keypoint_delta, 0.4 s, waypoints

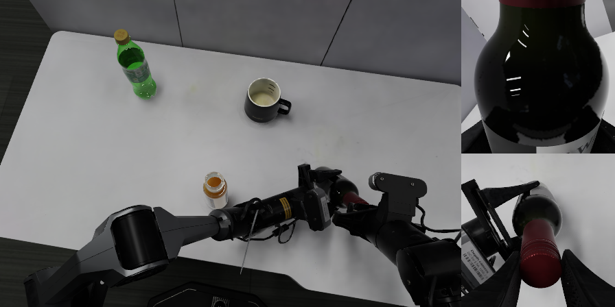R 236 629 112, -2 88 47, 98 11 -16, 30. L 233 749 183, 91 21 35, 22 49 -85, 61. Camera 864, 0 94 33, 100 0 0

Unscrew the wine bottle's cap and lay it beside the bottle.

R498489493534510485469488522 L501500499491480535509520465
